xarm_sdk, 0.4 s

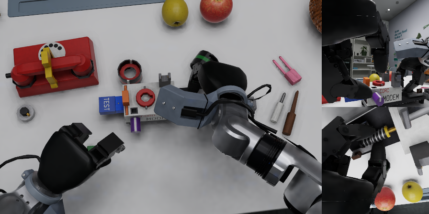R 330 -61 41, -2 28 -96, 100 3 -1, 14, tips 5 73 125, 4 94 121, -41 42 60. L 219 99 107, 43 -55 -72, -27 68 -68, 29, tips 5 -65 119, 1 -107 125, -40 -49 61. Camera 54 30 776, 34 -3 -94, -8 -100 0
right.set_servo_cartesian([330.1, -61.0, 41.4, -179.4, -16.4, 91.4])
right.set_gripper_position(127)
right.move_thumb(5.3, 73.4, 125.3)
right.move_index(4.3, 94.4, 120.6)
right.move_middle(-40.9, 41.8, 59.8)
left.set_servo_cartesian([218.8, 98.9, 106.5, -136.5, 8.5, -150.4])
left.set_gripper_position(260)
left.move_thumb(5.1, -64.7, 119.3)
left.move_index(1.3, -107.5, 125.3)
left.move_middle(-39.6, -48.8, 60.6)

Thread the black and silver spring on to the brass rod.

right.set_servo_cartesian([329.4, -49.0, 41.4, -179.4, -17.1, 91.1])
right.set_gripper_position(0)
right.move_index(4.2, 94.7, 120.7)
left.set_gripper_position(314)
left.move_index(1.4, -107.3, 125.3)
